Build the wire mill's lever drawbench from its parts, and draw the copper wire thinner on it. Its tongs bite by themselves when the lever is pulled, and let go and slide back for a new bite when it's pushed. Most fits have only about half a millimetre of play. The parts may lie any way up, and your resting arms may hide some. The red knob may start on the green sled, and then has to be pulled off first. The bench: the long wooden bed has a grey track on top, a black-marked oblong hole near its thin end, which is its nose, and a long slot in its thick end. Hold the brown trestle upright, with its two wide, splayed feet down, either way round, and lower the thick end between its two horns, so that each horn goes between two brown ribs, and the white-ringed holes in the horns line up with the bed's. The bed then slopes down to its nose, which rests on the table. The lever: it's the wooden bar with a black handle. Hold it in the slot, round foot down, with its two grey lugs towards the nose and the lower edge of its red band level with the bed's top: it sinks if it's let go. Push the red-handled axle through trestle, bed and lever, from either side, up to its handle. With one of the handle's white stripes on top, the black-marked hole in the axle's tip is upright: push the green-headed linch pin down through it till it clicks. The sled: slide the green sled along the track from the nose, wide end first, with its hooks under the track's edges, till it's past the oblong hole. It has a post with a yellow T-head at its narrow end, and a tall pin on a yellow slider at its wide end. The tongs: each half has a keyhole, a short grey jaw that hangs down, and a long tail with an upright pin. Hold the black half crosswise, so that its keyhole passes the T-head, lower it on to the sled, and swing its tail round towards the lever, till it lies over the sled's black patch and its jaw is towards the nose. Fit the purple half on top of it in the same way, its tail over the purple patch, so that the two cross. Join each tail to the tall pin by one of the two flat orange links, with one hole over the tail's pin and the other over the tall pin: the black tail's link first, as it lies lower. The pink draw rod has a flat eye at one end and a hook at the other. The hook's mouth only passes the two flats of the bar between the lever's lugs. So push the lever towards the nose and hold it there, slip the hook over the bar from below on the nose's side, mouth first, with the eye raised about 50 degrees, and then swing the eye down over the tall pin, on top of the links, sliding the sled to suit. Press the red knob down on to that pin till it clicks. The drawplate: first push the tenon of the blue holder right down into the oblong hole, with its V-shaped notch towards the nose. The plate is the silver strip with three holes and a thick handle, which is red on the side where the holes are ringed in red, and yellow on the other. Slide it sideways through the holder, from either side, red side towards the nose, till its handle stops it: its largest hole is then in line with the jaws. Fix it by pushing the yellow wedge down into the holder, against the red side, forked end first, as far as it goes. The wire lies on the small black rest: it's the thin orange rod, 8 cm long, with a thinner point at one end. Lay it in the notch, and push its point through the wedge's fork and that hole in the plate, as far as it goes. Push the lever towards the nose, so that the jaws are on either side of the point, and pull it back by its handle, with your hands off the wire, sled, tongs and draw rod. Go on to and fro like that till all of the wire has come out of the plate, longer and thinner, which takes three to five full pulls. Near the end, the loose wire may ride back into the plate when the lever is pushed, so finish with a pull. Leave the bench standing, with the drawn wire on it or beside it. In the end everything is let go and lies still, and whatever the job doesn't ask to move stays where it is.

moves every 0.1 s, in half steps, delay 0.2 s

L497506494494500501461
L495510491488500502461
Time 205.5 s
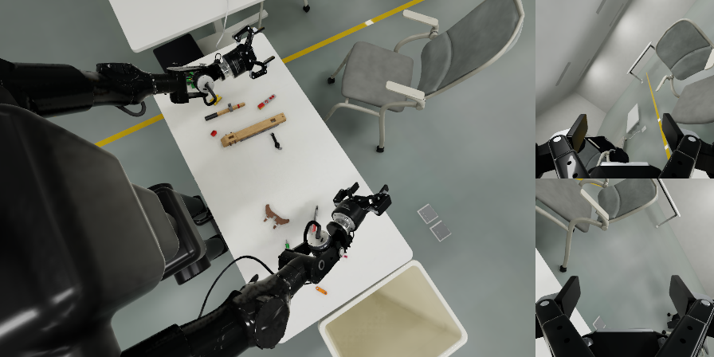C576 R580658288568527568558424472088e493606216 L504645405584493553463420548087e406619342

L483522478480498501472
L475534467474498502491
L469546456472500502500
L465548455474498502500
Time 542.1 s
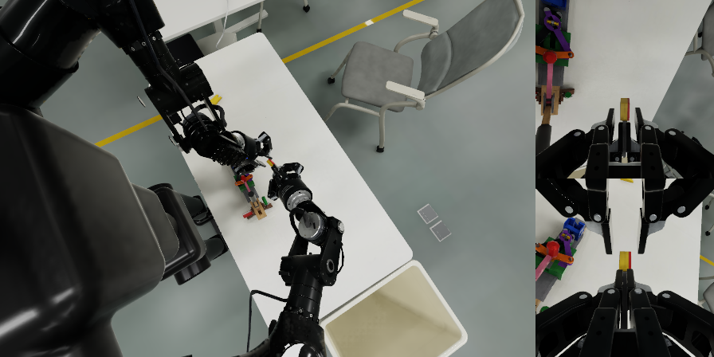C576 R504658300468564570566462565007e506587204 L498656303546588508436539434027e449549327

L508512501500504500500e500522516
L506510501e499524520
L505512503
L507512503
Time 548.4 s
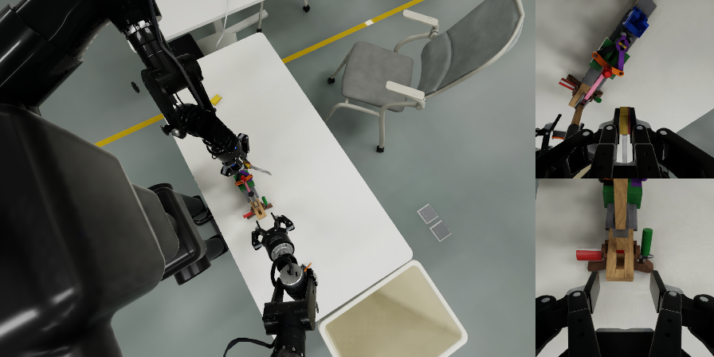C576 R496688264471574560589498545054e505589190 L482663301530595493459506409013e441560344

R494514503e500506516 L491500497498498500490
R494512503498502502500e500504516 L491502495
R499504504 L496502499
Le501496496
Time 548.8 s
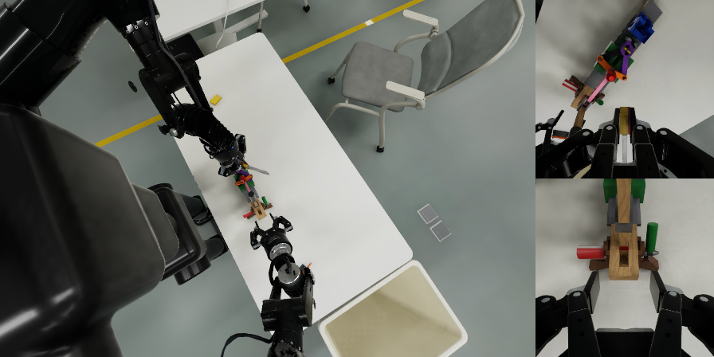C576 R495691263471575560590500543054e504591191 L479664300529595492462504407013e442558343

Le501494496
hold
hold
hold
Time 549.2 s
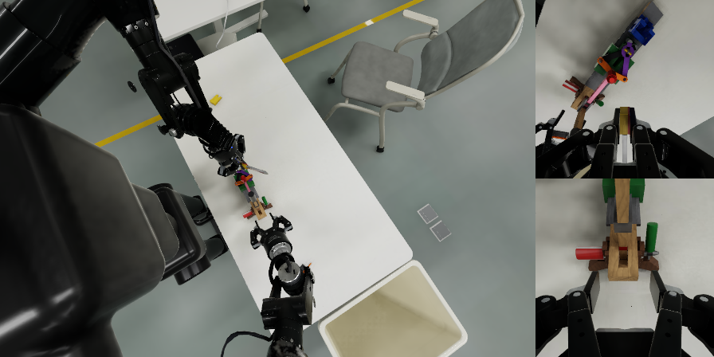C576 R495691264471575560590500543054e504591192 L479664301529595492463503407013e442557343

hold
hold
R495514507 L486506498496494503490
R490526514 L473512498495490505490
R484526517498500502500 L453522495489484508490
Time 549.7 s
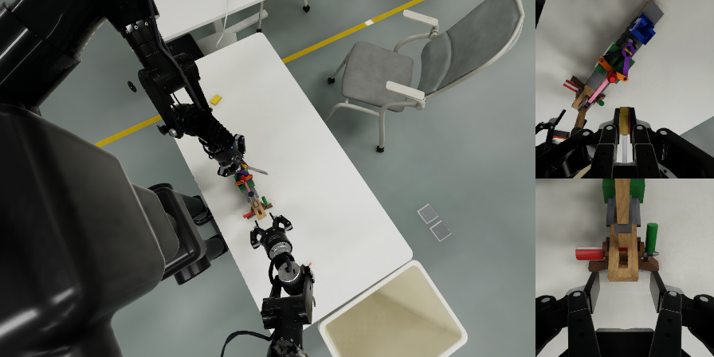C576 R495691264471575560590500543054e504591192 L479664300529595492462503407013e442557343

R486520516 L443528494487478510490
R492514511 L435538496488474512490e499516504
R493510507 L435542496487474510490e504516499
R497506505 L448530494491484507490
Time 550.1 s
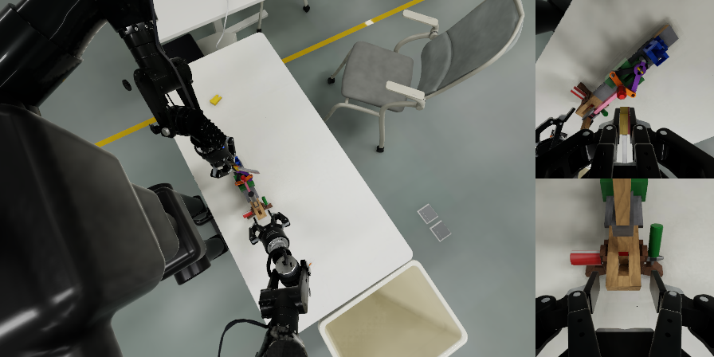C576 R493696267471575559590501543054e503595196 L470668300525596488476495403013e440561346

R497504505 L450532493493482509490
R499504504 L447542496491476509490
R499504504 L449538496491480509490e507524495
R499504504 L451540497493480509490e513524490
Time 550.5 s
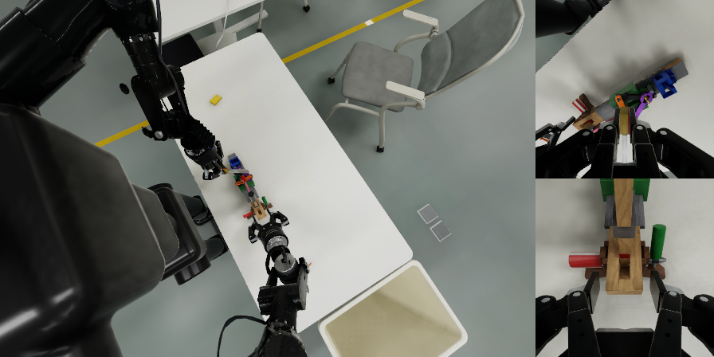C576 R493697268471575559590501543054e502597197 L460675299523596486491487401013e440565346

R496502503 L455546497495478509490
L459538496495482509490
L459542498496478511490
L462550502496474511490e503540493
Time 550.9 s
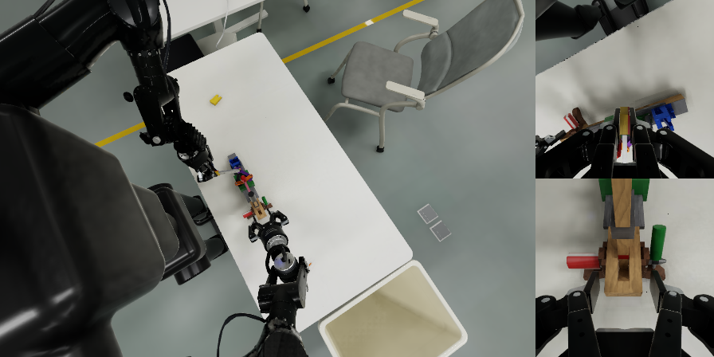C576 R493698268471575559590501543054e502597198 L452682298520597485506483402013e441571346

L468540501495480509490e510528486
L480532499497484507490
L486532500499482506490
L482534501497482509490
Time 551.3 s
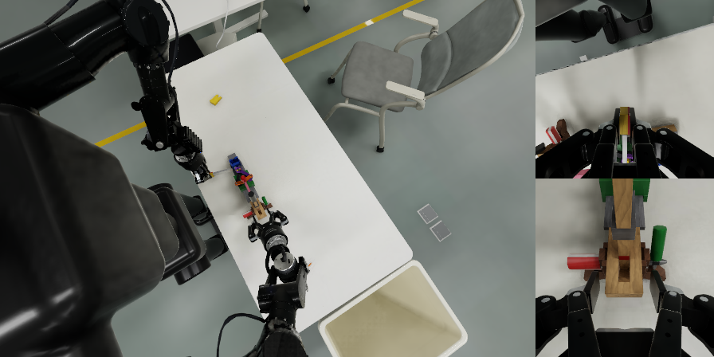C576 R493698268470575559590501543054e502597198 L445691299515598484523481405013e441579346

L488524500497488507490
L492520501499490506490e505512491
L498518502501488504490e508510489
L502516502501490504490
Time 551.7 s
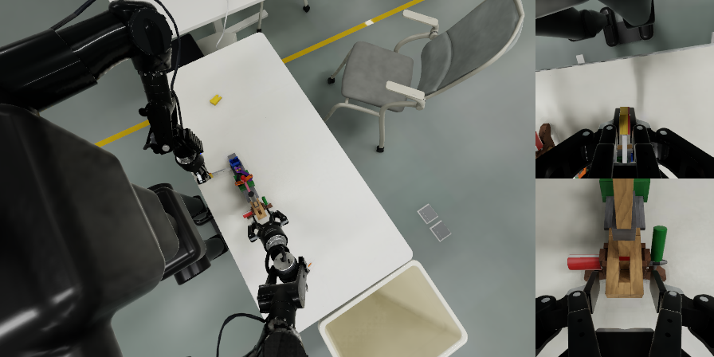C576 R492698268470575559590501543054e502597198 L443697299512598485534481408013e439584346

L500514502501492504490
L498514500499492504490
L498514500499492504490
L498512500501492504490
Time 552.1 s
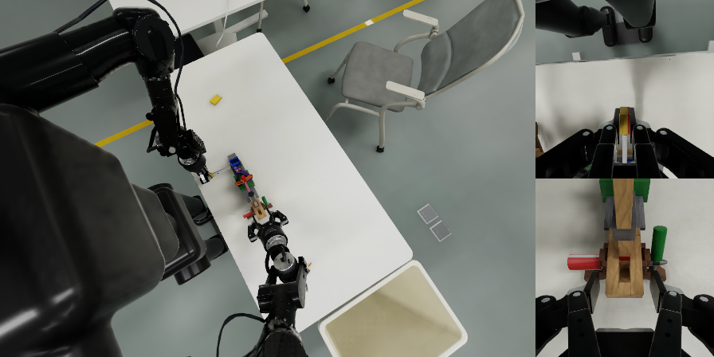C576 R492698268470575559590501543054e502597198 L443700300511598486540483410013e440586345

L500506500
Re503496508
Re503496508
hold
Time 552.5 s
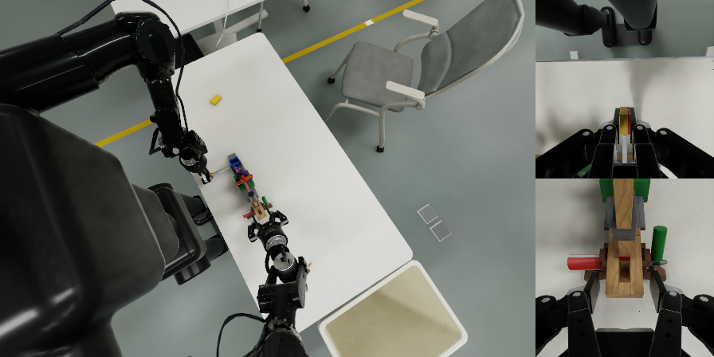C576 R492698268470575559590501543054e502597198 L443702300509599486545484412013e439588345

hold
hold
hold
hold
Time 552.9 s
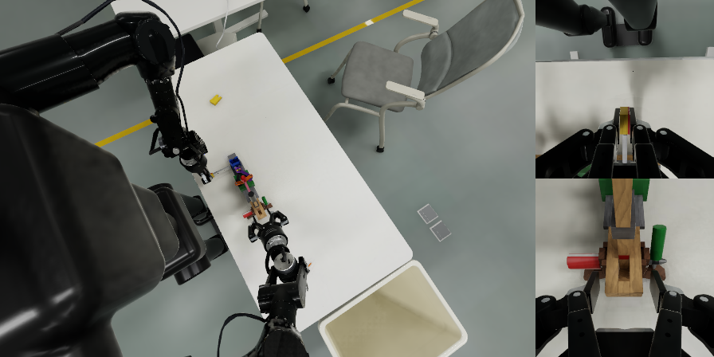C576 R493698268471575559590501543054e502597198 L443702300509599486545484412013e440588345

hold
hold
R500500500500500500475
R500500500500500500475
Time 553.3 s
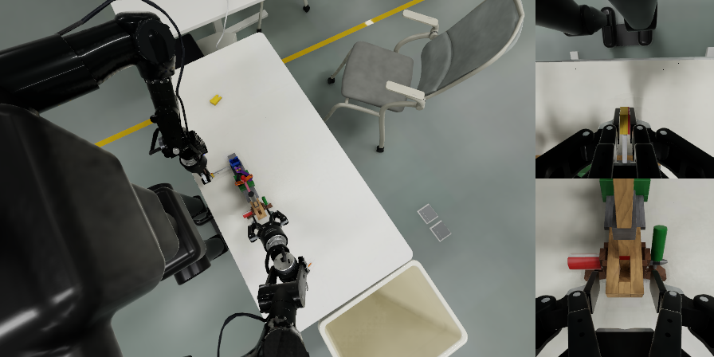C576 R492698268470575559590501543054e502597199 L443702300509599486545484412013e440588345

R500500500500500500484
R500500500500500500494
R500500500500500500494
R500500500500500500494
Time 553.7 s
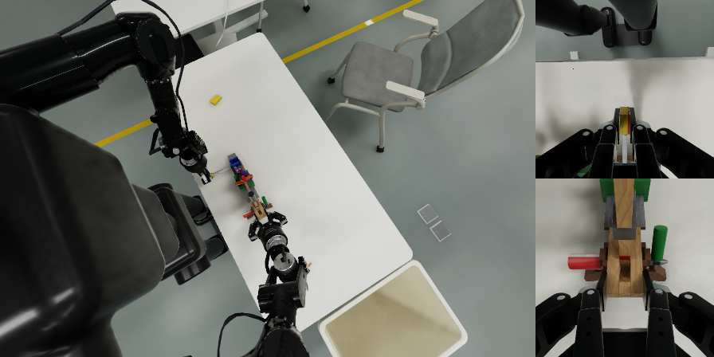C576 R492698268470575559590501543036e502597199 L443702300509599486545484412013e440588345

R500500500500500500504
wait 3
L500500500500500498506
L502500502
hold
L500500502
L503500504
L505500503
L507500505
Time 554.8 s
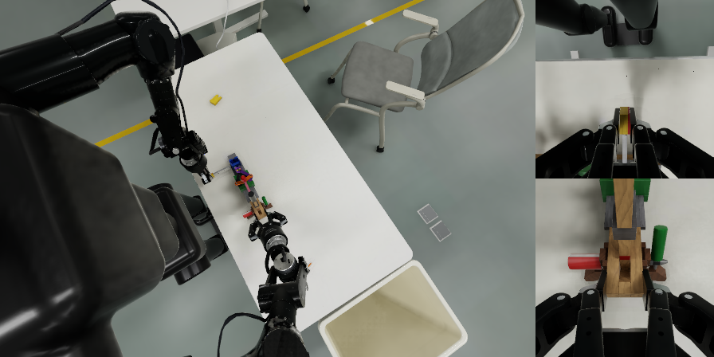C576 R492698268470575559590501543036e502597199 L443702300510599486545483412014e439588345

L507500503
L509500503
L509500503
L509500503498502502500
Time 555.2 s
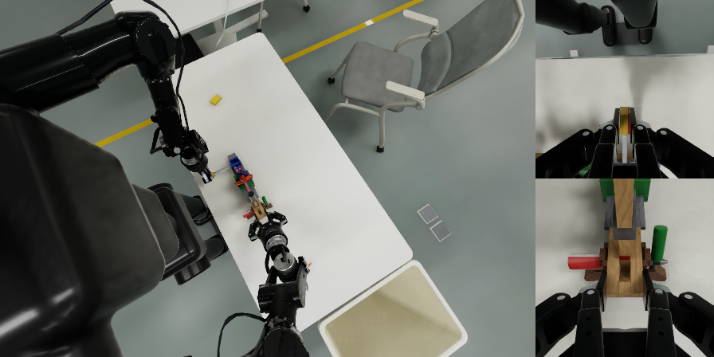C576 R492698268470575559590501543036e502597199 L444702301510599486545484412014e439587345

L509500503
L513500504498500502500
L515500504498500502500
L521498507498500502500
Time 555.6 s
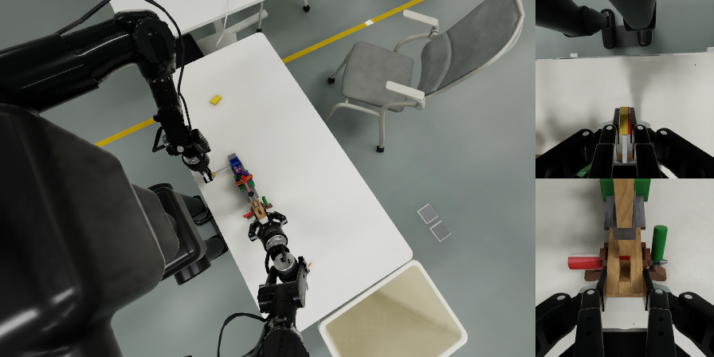C576 R492698268470575559590501543036e502597199 L444702301507599485544484412014e440587345

L526498508
L517498508
L511500504
L513500506
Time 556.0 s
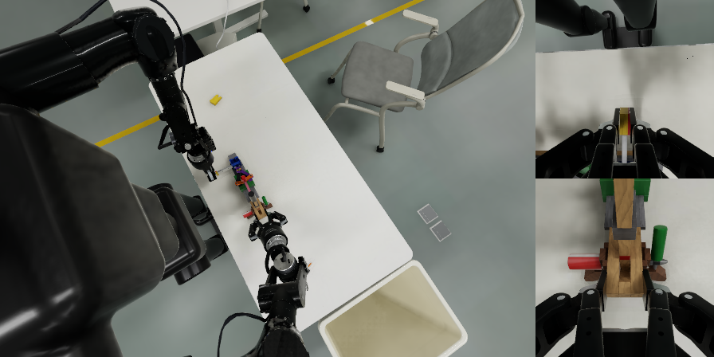C576 R493698268471575559590501543036e502597199 L447702302505599484544483412013e440586345

L513500504
L513500504498500500500
L513500504
L513498506
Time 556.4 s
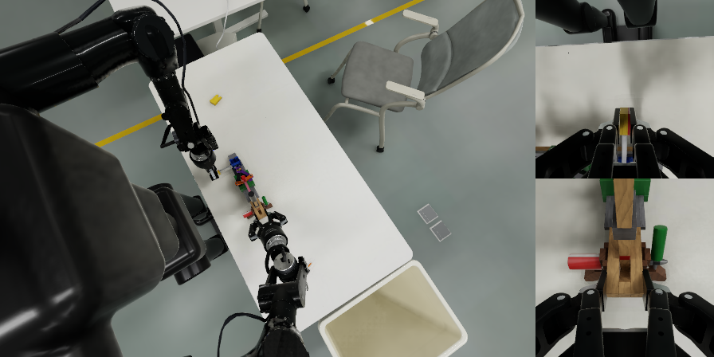C576 R493698268471575559590501543036e502597199 L449702303505599484544483412013e440586345

L511498504
L513498504500500500500
L513500506
L515500506
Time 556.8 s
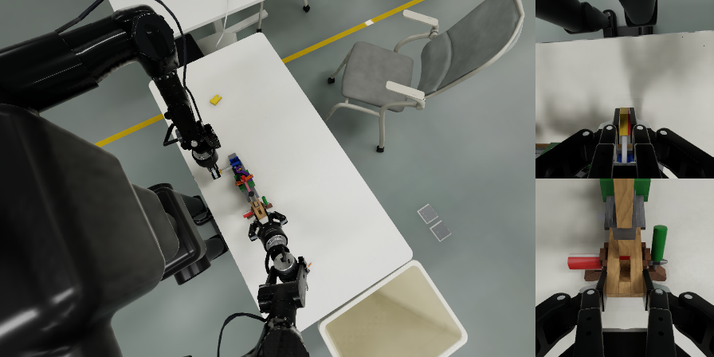C576 R493698268471575559590501543036e502597199 L450702304504598483544483412013e440585345

L513498504
L515498506
L519500507
L517500506
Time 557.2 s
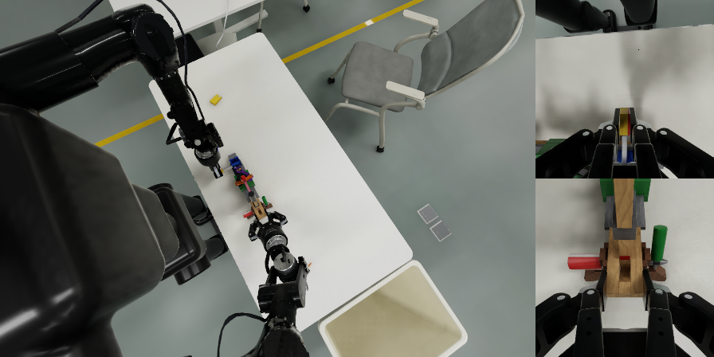C576 R493698268471575559590501543036e502597199 L452702305504598483544483412013e441585344

L513500504
L517498508
L500500500500500500500
hold
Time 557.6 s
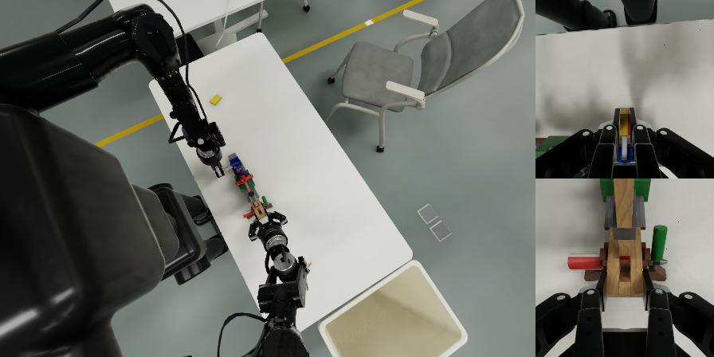C576 R493698268471575559590501543036e502597199 L453702305503598482544483412013e441585344

hold
hold
hold
L502498500
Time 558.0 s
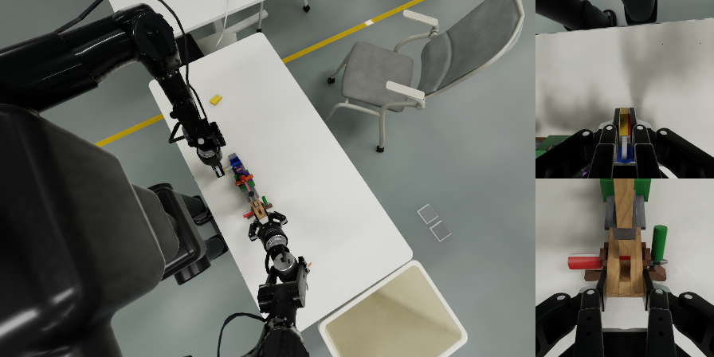C576 R493698268471575559590501543036e502597199 L453702305503598482544483412013e441585344

L502498500500502500500
L504498501
L504496501500502502500
L507498503
L509498503498500502500
L511498504
L515498506
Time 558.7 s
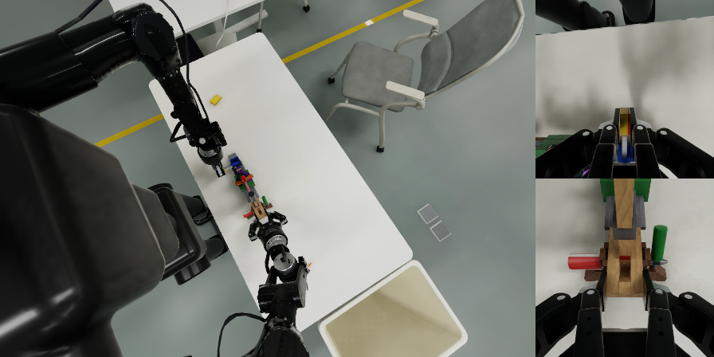C576 R493698268471575559590501543036e502597199 L454702305501598482543483411013e441584344

L515500506
L515500506e495506505
L515500504e493508505
L511500504
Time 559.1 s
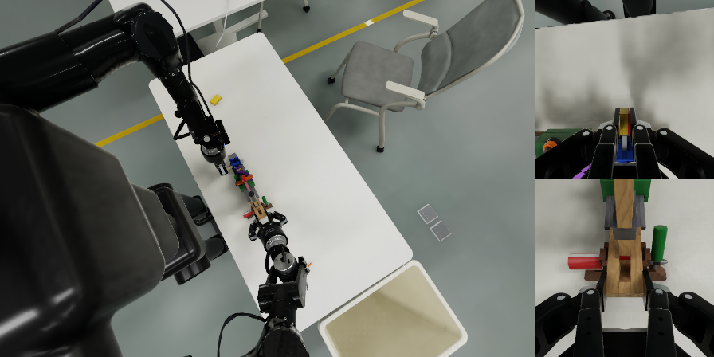C576 R493698268471575559590501543036e502597199 L456702307501598482543483411013e441584344

L511500504
L513500506498500502500
L511500504
L510500502
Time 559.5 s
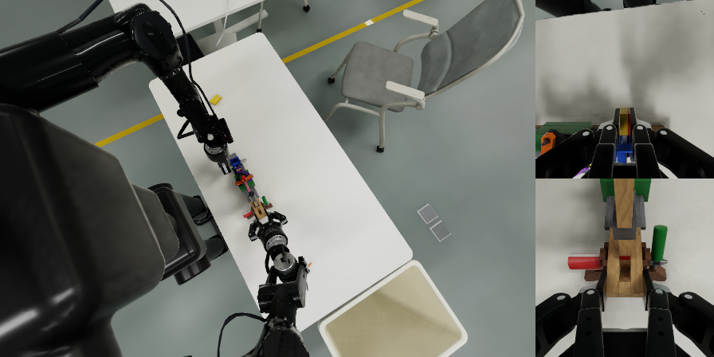C576 R493698268471575559590501543036e502597199 L458702308501598482544483412013e441585344

L506500501
L509500503
L509500503
L509500503
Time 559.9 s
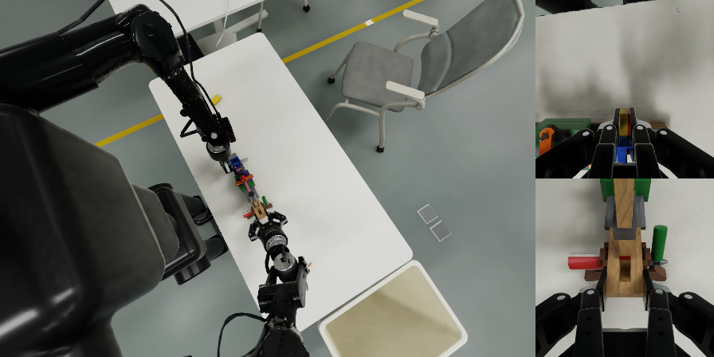C576 R493698268471575559590501543036e502597199 L460702308500598481544483412013e441585344

L509500503e493506505
L500500500
L500500500500500500500
hold
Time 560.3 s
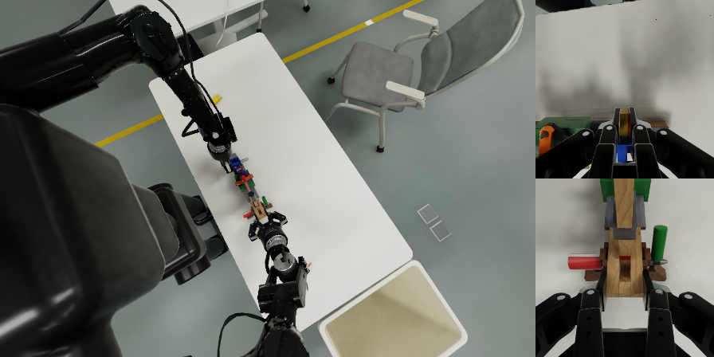C576 R493698268471575559590501543036e502597199 L460702309500598481543483411013e441586344

hold
hold
hold
R500500500500500500520 L500500500500500500530
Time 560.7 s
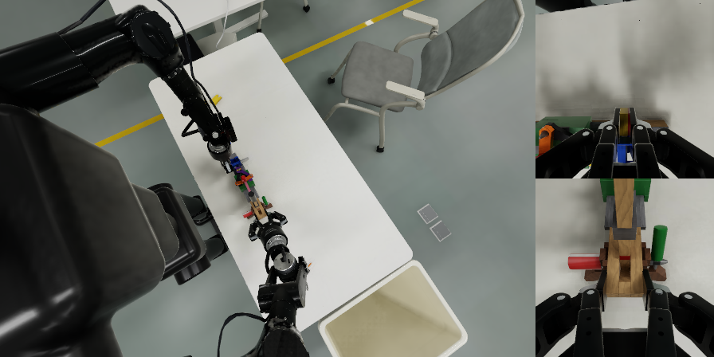C576 R493698268471575559590501543036e502597199 L460702309500598481543483411013e440586345

R500500500500500500520 L500500500500500500530
R502500502500500500514 L500500500500500500521
hold
hold
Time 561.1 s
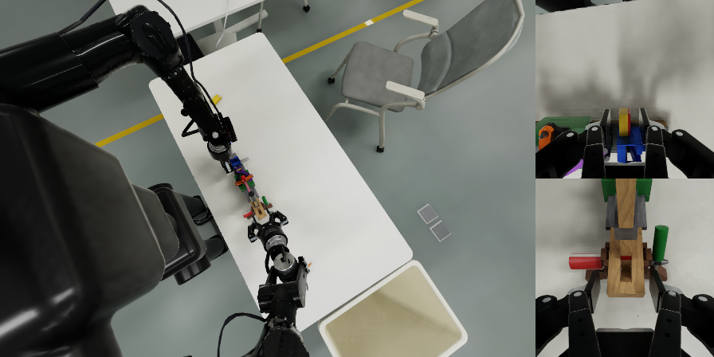C576 R492698268470575559590502543052e502597199 L460702309499598481543483411038e440586345

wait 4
R506486489 L501482504
R511472480 L501464506
R521464466498506498500 L509442519504498497500
R524464460493512497500 L514430528506496497500
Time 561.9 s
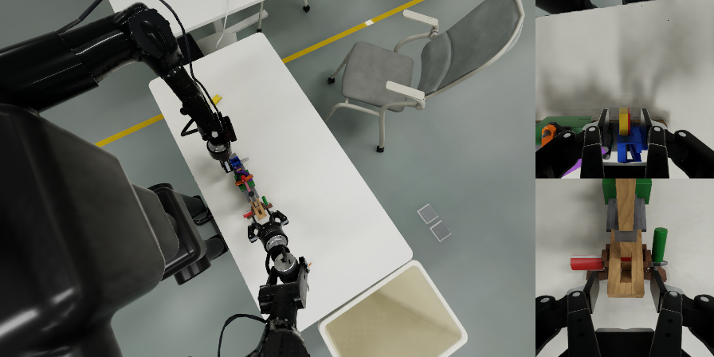C576 R493696268470575559590502544054e503595197 L460700309499598481543484411042e440584345

R524474460491518497500 L525438545513492492500
R521482466490522498500 L531450556519490489500
R518488469488522500500 L529456556519490489500
R520490469490522500500 L523462561516488487500
